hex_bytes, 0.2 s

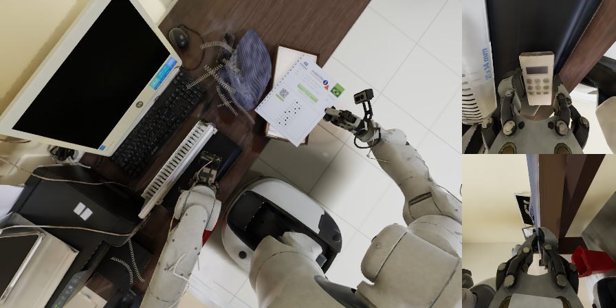R 370 725 153, -89 0 45, 0 100 0, 2. L -68 745 -107, -1 99 15, 94 6 -33, 55. Camera 780, 3 100 -1, 100 -3 0

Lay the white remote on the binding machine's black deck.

800800800800800800FFF8058027FC800800800E0A
